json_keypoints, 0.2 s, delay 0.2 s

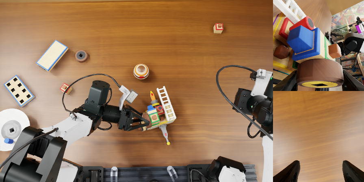R 233 -321 195, 48 -13 -87, -25 -97 1, 53. L 182 3 111, -15 -96 -25, -48 -15 86, 51. Camera 33 30 903, 31 0 -95, -2 -100 0
{"right": {"points": [175.4, -305.3, 299.3, 242.2, -285.2, 195.0, 224.1, -356.2, 195.4]}, "left": {"points": [200.5, 117.9, 141.1, 165.3, -2.2, 141.5, 199.2, 8.6, 80.2]}}

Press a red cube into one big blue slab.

{"right": {"points": [175.4, -305.2, 299.3, 242.3, -284.8, 195.0, 224.0, -356.4, 195.5]}, "left": {"points": [199.0, 115.2, 136.2, 164.7, -3.6, 132.4, 192.4, 5.6, 79.2]}}
